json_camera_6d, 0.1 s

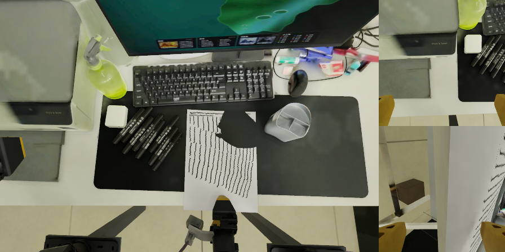R 92 235 650, 4 -67 74, -2 -74 -67, 68. L -337 27 364, 2 -30 95, 100 3 -1, 94. Camera 672, -2 -19 -98
{"right": {"position": [0.092, 0.235, 0.650], "rotation": [-0.999, -0.009, 0.043, -0.023, -0.741, -0.671], "gripper": 0.068}, "left": {"position": [-0.337, 0.027, 0.364], "rotation": [0.026, -0.953, -0.302, 0.999, 0.032, -0.014], "gripper": 0.094}}

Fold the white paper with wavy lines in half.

{"right": {"position": [0.091, 0.233, 0.648], "rotation": [-0.999, -0.016, 0.041, -0.016, -0.732, -0.681], "gripper": 0.067}, "left": {"position": [-0.337, 0.027, 0.364], "rotation": [0.026, -0.953, -0.302, 0.999, 0.032, -0.014], "gripper": 0.094}}
